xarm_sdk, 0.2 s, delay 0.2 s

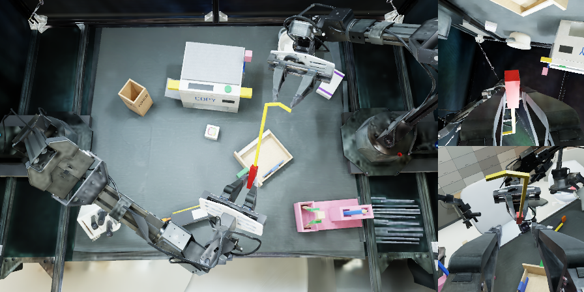R 32 -153 265, -89 45 8, 41 86 -30, 34. L -132 -81 192, 77 -48 -42, 39 88 -27, 15. Camera -236 -4 906, 25 0 -97, -1 -100 0
right.set_servo_cartesian([32.5, -153.0, 264.6, -74.8, -71.7, 48.7])
right.set_gripper_position(478)
left.set_servo_cartesian([-132.0, -80.6, 192.1, -147.2, 60.0, -175.0])
left.set_gripper_position(207)

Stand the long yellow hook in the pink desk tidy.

right.set_servo_cartesian([32.6, -153.0, 264.7, -75.1, -71.7, 48.9])
right.set_gripper_position(469)
left.set_servo_cartesian([-123.6, -98.3, 191.8, -140.7, 62.3, -169.6])
left.set_gripper_position(0)
